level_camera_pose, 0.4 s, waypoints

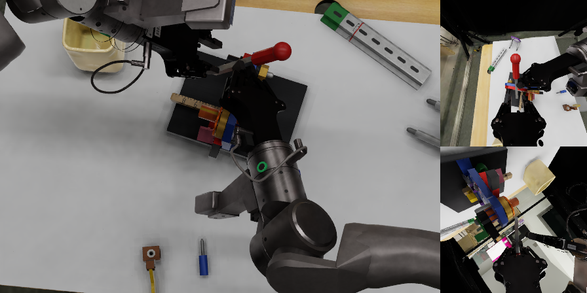R 32 874 286, -18 38 91, -81 -59 8, 10. L -12 867 304, 63 78 -5, -12 4 -99, 28. Camera 1087, 0 98 20, 100 0 0
R508719322482538591419441508010 L497717326563578495488504401028

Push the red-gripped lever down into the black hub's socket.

R508719322482538591419441508000 L502724325563577493487502401029
